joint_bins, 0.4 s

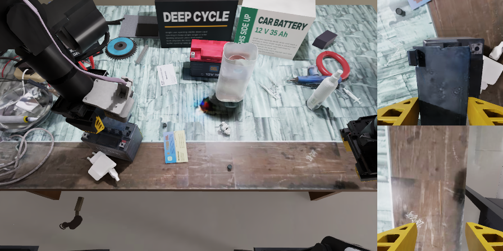R joints -18 76 51 -60 14 69, 200 -434 95, 0 -25 -97, -100 -4 1, 43. L joints -36 107 90 -69 9 70, 283 91 124, -3 -17 -98, -96 27 -2, 42. Camera 45 -92 511, 49 1 -87, 1 -100 -1

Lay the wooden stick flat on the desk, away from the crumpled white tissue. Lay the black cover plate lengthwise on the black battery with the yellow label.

128 128 128 128 128 128 119 129 129 122 134 129 129 106
